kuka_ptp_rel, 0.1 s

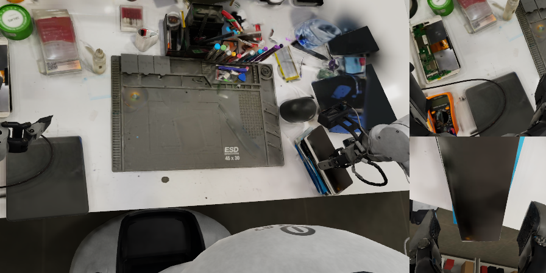R joints -86 -16 69 -112 -26 4 75, 276 -385 77, 0 1 -100, 42 -91 -1, 93. L joints 110 -79 -121 -133 52 -30 -62, 351 345 225, 76 -22 -61, -28 -96 0, 120. Camera 154 199 856, 22 -28 -93, -6 -96 28

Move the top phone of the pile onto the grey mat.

R: PTP_REL {A1 0.15, A2 -0.39, A3 -0.22, A4 0.35, A5 -0.33, A6 -0.14, A7 0.07}
R: GRIP(91.8)
